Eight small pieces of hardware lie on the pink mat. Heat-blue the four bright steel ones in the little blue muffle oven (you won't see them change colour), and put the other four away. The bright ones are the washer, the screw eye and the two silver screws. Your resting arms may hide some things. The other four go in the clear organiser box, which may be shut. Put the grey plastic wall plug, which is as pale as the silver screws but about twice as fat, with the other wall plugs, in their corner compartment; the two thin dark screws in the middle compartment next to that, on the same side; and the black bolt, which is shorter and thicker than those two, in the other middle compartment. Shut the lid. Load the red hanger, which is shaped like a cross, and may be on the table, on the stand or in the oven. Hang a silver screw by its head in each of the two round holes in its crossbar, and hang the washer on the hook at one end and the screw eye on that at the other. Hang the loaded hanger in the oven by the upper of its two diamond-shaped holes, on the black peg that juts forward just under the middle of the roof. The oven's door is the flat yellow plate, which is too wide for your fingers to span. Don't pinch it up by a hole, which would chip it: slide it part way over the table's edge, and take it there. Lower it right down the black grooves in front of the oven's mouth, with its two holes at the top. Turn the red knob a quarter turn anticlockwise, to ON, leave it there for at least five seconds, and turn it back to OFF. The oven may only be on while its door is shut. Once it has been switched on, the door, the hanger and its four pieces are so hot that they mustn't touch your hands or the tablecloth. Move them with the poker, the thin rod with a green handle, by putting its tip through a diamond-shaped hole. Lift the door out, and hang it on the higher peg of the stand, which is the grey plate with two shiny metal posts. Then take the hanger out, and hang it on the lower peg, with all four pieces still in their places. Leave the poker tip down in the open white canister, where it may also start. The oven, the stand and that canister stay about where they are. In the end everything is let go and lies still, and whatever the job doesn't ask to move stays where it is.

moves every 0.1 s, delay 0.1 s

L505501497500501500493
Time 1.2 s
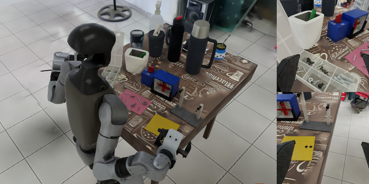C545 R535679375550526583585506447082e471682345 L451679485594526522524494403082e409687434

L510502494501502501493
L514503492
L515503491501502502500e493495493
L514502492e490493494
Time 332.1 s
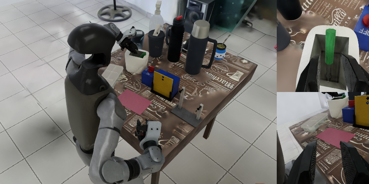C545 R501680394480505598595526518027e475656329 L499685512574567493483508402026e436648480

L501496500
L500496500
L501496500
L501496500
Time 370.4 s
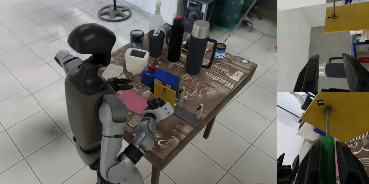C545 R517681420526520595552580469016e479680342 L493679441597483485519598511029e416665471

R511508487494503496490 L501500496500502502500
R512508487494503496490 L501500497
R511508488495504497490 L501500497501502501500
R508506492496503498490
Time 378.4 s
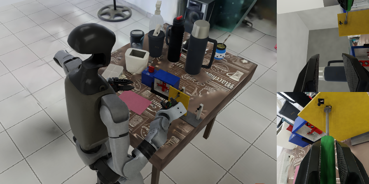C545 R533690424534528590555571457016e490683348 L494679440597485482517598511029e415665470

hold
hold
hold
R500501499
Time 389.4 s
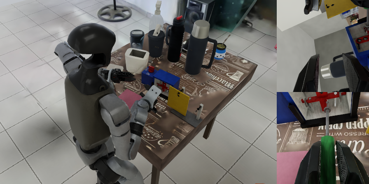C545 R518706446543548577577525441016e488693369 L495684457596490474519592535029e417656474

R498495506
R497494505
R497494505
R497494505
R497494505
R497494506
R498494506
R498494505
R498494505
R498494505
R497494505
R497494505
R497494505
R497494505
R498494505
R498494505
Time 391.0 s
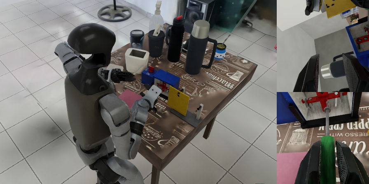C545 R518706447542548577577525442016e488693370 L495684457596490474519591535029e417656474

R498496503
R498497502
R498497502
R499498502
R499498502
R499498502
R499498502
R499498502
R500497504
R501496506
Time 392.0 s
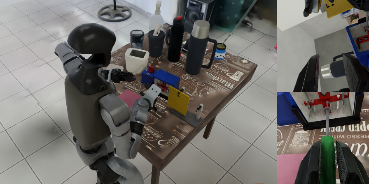C545 R518705447542547577578526442016e488693370 L495684457596490474519591536029e417656474

R502497506
R501500503
R501500503
R502499504
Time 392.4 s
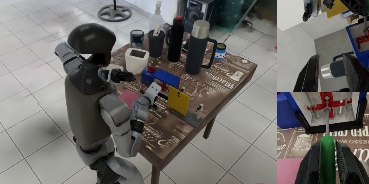C545 R519703450542546578578525443016e489693372 L495684457596490474519591536029e417656474

R503498505
R502500503
hold
hold
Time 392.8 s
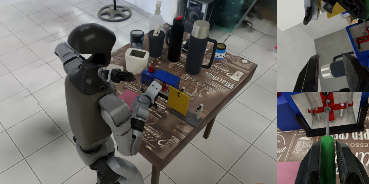C545 R519703451542546578578525443016e490693374 L495684457596490474519591536029e417656474

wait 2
R502500501
R503501502
R503501503
R502501504
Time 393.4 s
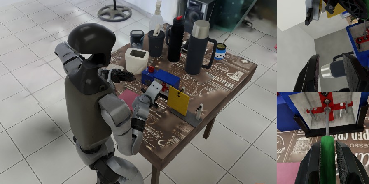C545 R520703451542547578578525443016e490693374 L495684457596490474519591536029e417656474

R503499504
R504499504
R504499505
R504499505
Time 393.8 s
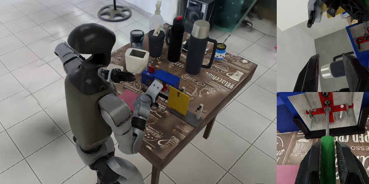C545 R520704453542547578578525443016e491693375 L495684457596490474519591536029e417656474

R504499504
R503497502
R502495501
R501493501
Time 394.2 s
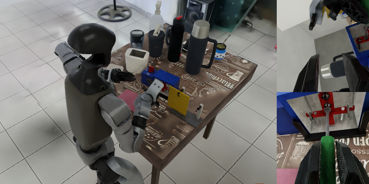C545 R521703454542547578578525443016e492692377 L495684457596490474519591536029e417656474

R500492501
R500494501
R500497500
R500497500
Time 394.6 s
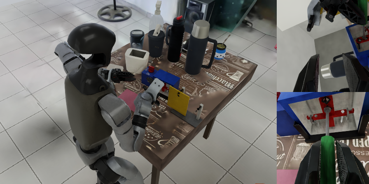C545 R521702454542548577578525442016e492692378 L495684457596490474519591536029e417656474

R500497501
R500497501
R501497501
R500497501
R500497501
R500497501
R500497501
R500497501
R500497501
R500498500
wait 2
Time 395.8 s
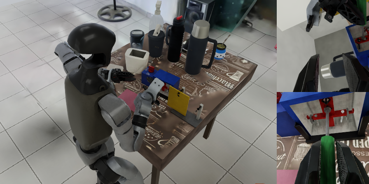C545 R521701454542547578578525443016e492692378 L495684457596490474519591536029e417656474

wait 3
R500500500
R500500498
R499500497
R498500496
R498501495
R497502495
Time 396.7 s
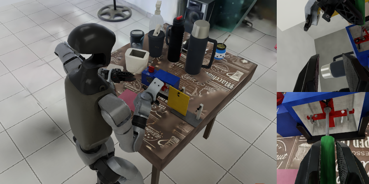C545 R521701453542546578578526443016e492692377 L495684457596490474519591536029e417656474

R497501496
R497501496
R496502496
R495502494
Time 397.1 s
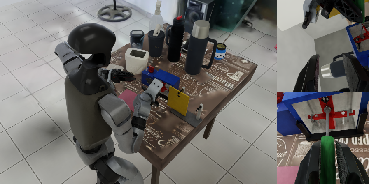C545 R520701452542546578578526443016e491693376 L495684457596490474519591536029e417656474

R494502493
R492502491
R491502490
R490502488
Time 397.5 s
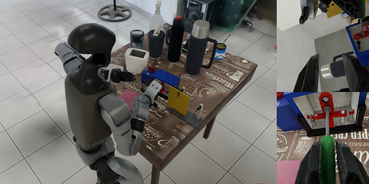C545 R518701449542547578578526443016e489693373 L495684457596490474519591536029e417656474

R490501487
R491500488
R491499487
R490500487
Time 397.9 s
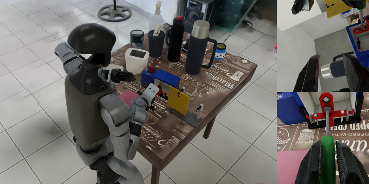C545 R515701445542547578578527443016e487693369 L495684457596490474519591536029e417656474

R491500489
R494500488499499497490 L503499496500503501500
R496500485498498496490 L507498491501505502500
R495501483497498495490 L509498488500507502500
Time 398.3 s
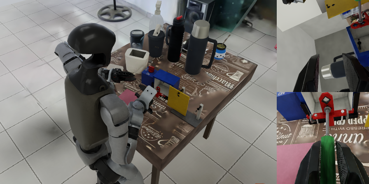C545 R513701441542546578578525443016e484692364 L496683457596490473519591536029e418656474

R495499484498498495490 L508498486500507502500
R497500488499498495490 L506499489500506502500
R499500488499499496490 L506499489501506502500
R501500487498499496490 L508498487501507502500
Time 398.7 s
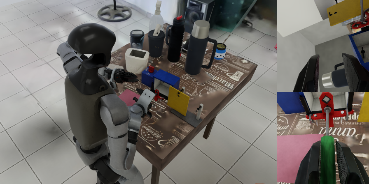C545 R512701436543545578581519445016e484690357 L499683453594492466520592534029e420657475

R502500485498499496490 L509497486501508503500
R504499484498500495490 L510498486500508503500
R505499484498501495490e504487480 L510498486500508503500
R504499486499501496490e506488483 L508499489500506502500
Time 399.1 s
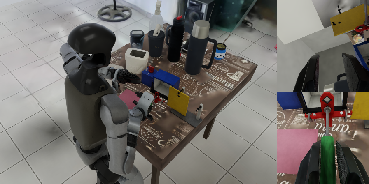C545 R512701431544545578583514446016e484687352 L502681448590495457521592533029e422657476

R505500486499500497490 L506499491500505502500
R504500486499501499490 L507499491500505502500
R508499485499501497490 L508498491500506502500
R509499484499501497490 L508498491500506502500
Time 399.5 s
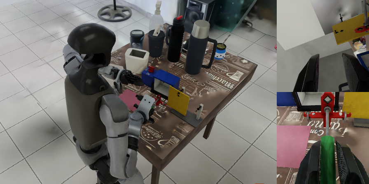C545 R514700426545545577583510445016e486683346 L505681444587497451522592532029e425659477

R510499483498501496490 L507498491500505503500
R508499488499502497490 L505499494500503502500
R509498489499502497490 L504499496500502501500
R511499487499502497490e504487489 L504498496500502501500
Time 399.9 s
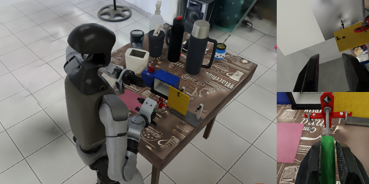C545 R516700422547544577583508445016e485679342 L507680441584499446522592531029e428659477

R513500484498502497490e505484487 L504497496500503501500
R513500485499503498490 L504498496500503501500
R513501484499503498490 L505498496
R510501488 L504499497
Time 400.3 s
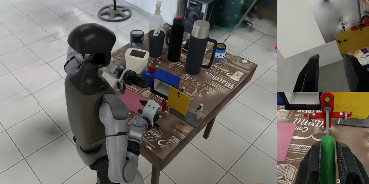C545 R519699418549543576582505444016e486675339 L508680440582500443522592531029e430659477

R511501489498502498490 L502499498
R513501488498503499490
R515502485498503499490
R515502484498503499490e503485492 L501498500
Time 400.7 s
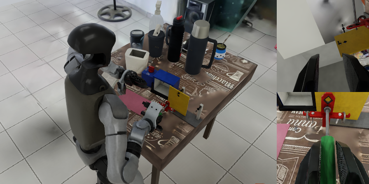C545 R522699415551542575582504442016e486672337 L509680439582500443521593531029e430660477

R516501484498503498490e504485492 L501498500
R512500488499503499490 L501498500
R512500488499503499490
R514501487498503499490 L500498500
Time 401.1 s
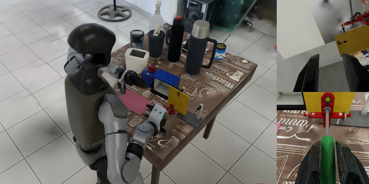C545 R526699411553542574580504440016e486669335 L509680439582500443521593531029e430660477

R516501485498504498490
R517501484498504499490
R517501484498504499490
R513501488498503499490
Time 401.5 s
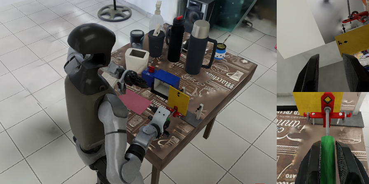C545 R530698408555542572579503438016e486667334 L509680439582500443521593531029e430660478

R513500488498503498490
R515501487498503498490
R517501485497503499490
R517501484497504499490e505490497
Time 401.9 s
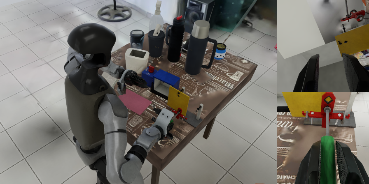C545 R534698405557542571577503437016e486665333 L509680439582500443522593531029e430660478

R516500485498504499490
R514500488498503499490
R514500488498503499490
R513500488498503499490
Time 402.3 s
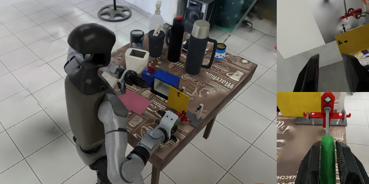C545 R537698402558543569576503435016e487663333 L509680439582500443522593531029e430660478

R513500488498503499490
R513500488498503498490
R512500489498503498490
R511500489498503499490
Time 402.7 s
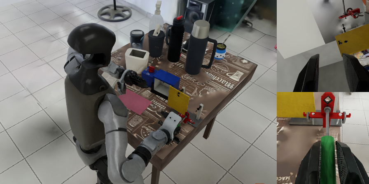C545 R540698400559543568575503434016e488663332 L509680439582500443522593531029e430660478

R510500490498502499490
R510500492497502499490
R510500494497502498490
R511500496498502498490
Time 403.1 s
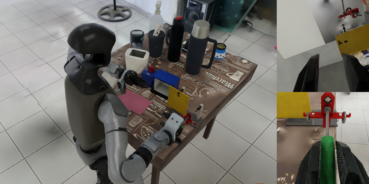C545 R542698399559543568574503433016e488662332 L509680439582500443522593531029e430660478

R511501496498502499490
R509502496497502500490
R508503496497502500490
R508502497497502499490
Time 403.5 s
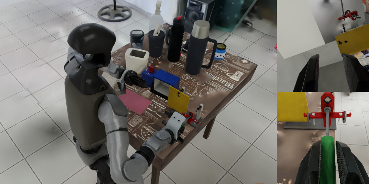C545 R544697400560543568574503433016e490663333 L509680439582500443522593531029e430660478

R508502497497502499490
R508502497497502499490
R508502498497501499490
R508502497497501499490
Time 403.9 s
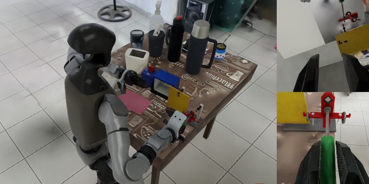C545 R545697401560543568574503433016e491664334 L509680439582500443522593531029e430660478

R506502495497502500490
R505502494498502500490
R505501494
R505501495
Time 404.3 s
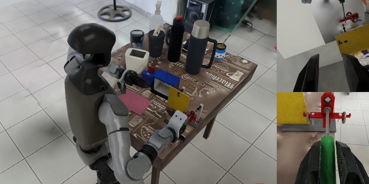C545 R545698401560543567574503432016e492664334 L509680439582500443522593531029e430660478

R506501495498502498490
R505500495498502498490
R505500494498502498490
R505500494498501498490
